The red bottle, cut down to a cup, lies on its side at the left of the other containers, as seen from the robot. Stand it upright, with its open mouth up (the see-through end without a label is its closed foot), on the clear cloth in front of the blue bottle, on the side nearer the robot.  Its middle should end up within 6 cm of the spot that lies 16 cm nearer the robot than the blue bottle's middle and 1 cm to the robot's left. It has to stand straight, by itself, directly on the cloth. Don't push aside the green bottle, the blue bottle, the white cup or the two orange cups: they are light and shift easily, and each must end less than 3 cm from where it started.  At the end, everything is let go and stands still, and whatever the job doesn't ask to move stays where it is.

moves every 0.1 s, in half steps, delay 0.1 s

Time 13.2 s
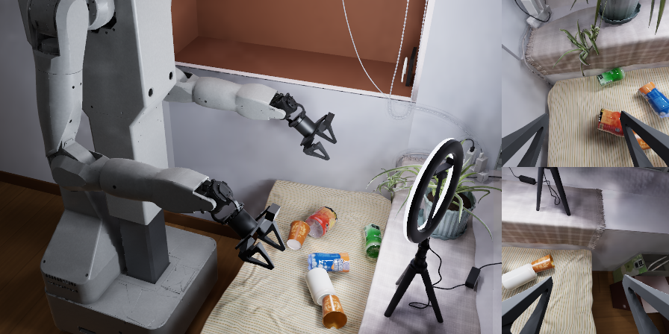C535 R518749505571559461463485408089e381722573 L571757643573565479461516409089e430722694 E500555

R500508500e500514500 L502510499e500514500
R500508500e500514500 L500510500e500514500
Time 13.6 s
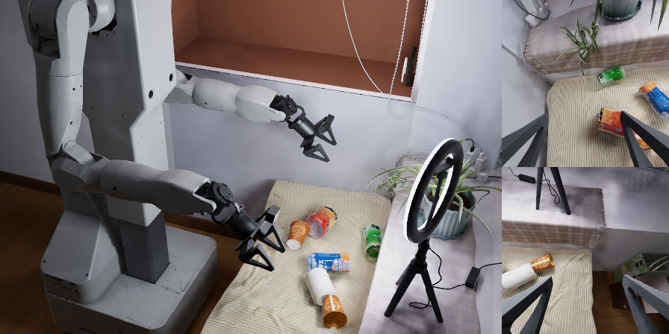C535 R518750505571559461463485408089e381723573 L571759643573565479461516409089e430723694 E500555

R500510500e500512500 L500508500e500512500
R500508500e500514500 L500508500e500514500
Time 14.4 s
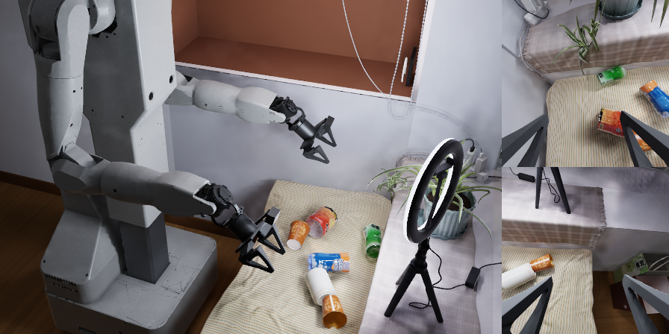C535 R518752505571559461463485408089e381725573 L571761643573565479461516409089e430725694 E500555

R500512500e500514500 L500512500e500514500
R500508500e500510500 L500508500e500510500
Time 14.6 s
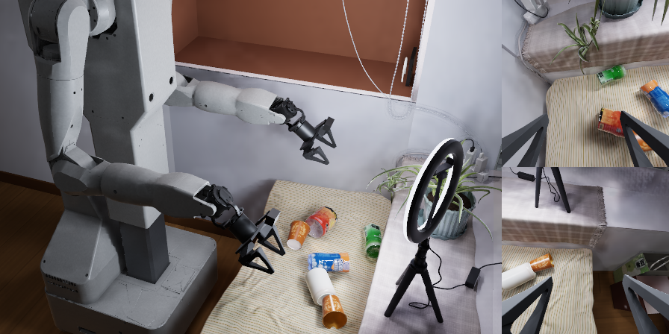C535 R518753505571559461463485408089e381726573 L571762643573565479461516409089e430726694 E500555

R500504500e500508500 L500504500e500508500
R500504500e500506500 Le500506500
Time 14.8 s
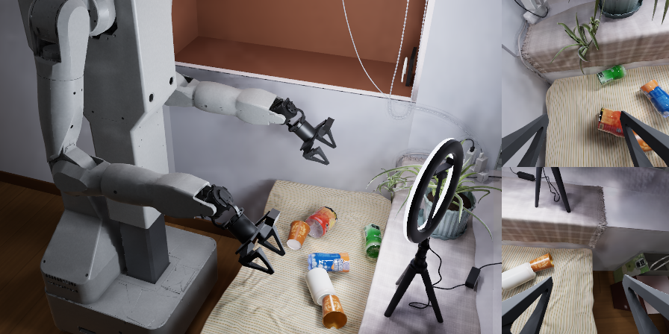C535 R518753505571559461463485408089e381726573 L571762643573565479461516409089e430726694 E500555

R500504500e500506500 Le500506500
R500504500e500506500 L499504498e500506500
R500504500 L499504498
R500504500 L500504500
R500504500 L500504500
R500504500 L500504500
R500504500 L500504500
L500504500
L500504500
R498504501
hold
R500504500 L500504500
R500504500 L500504500
L501504502
R500504500
L501504497e502504499
L502508495496498502500e504504500
L503512492493496503500e507504501
L506516489489496505500e511504500
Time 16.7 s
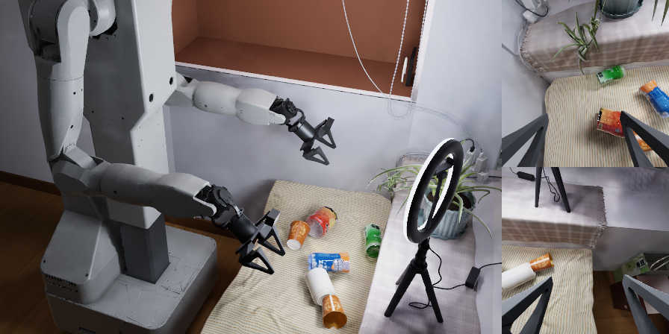C535 R518753505571559461463485408089e381726573 L571762643573565479461513409089e430726694 E500555

R500504500 L511516485487494505500e517502499
R500504500 L515518485485492506500e522502502
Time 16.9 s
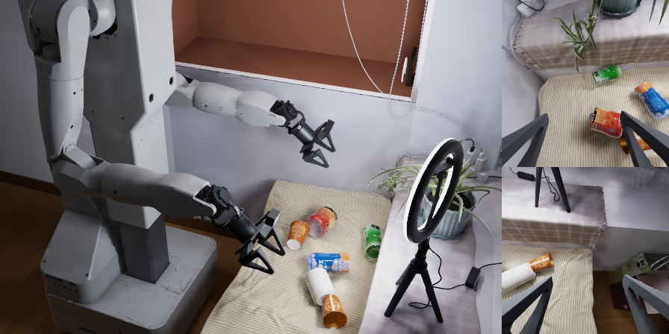C535 R518753505571559461463485408089e381726573 L571764641572566477463508408089e431726693 E500555

L517520484483490507500e525502503
R500504500 L516526487480488508500e526502504
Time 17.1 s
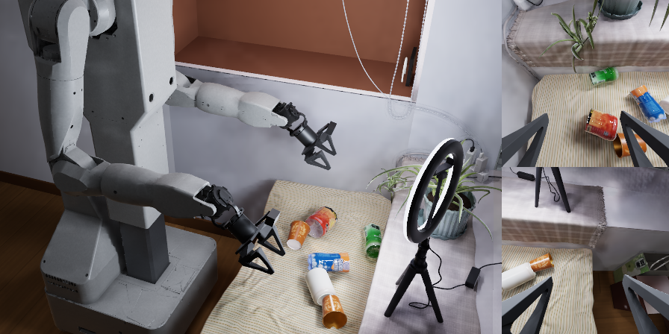C535 R518753505571559461463485408089e381726573 L572766639571566475466501406089e433726693 E500555

R500504500 L516530487479486511500e528500506
R500504500 L517534489480484515500e532500504
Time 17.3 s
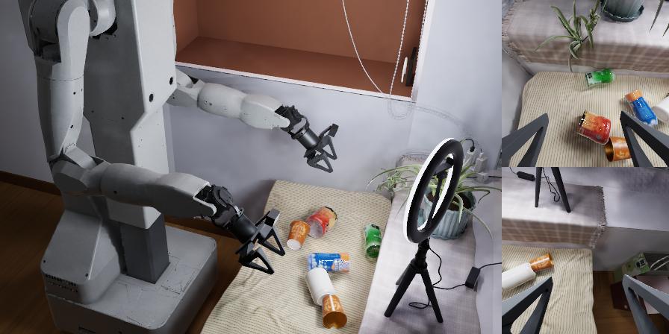C535 R518753505571559461463485408089e381726573 L573769637569567473470492405089e435726694 E500555

L515536489479482517500e534500503
R500504500 L516536491477480518500e536498502
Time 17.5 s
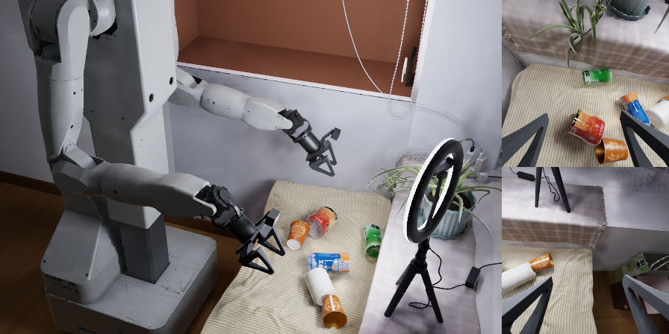C535 R518753505571559461463485408089e381726573 L573772636567569472477483404089e438725694 E500555

R500504500 L515540494478478520500e536498504
R500504500 L513544499481476523500e538498504
